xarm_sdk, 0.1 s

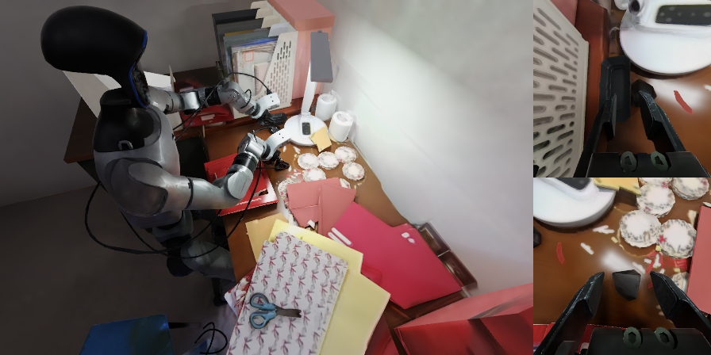R 364 66 35, 66 12 -74, 18 -98 0, 61. L 388 271 49, 66 20 -73, 2 -97 -25, 27. Camera 150 -427 647, 18 57 -80, 95 -30 0
right.set_servo_cartesian([363.6, 66.3, 34.7, 179.8, -41.8, 10.6])
right.set_gripper_position(632)
left.set_servo_cartesian([388.5, 270.8, 49.0, -160.8, -39.7, -11.5])
left.set_gripper_position(280)

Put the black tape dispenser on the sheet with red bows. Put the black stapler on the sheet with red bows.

right.set_servo_cartesian([364.4, 66.2, 18.4, 179.7, -41.9, 10.3])
right.set_gripper_position(633)
left.set_servo_cartesian([389.0, 271.5, 33.9, -160.4, -39.6, -11.8])
left.set_gripper_position(269)
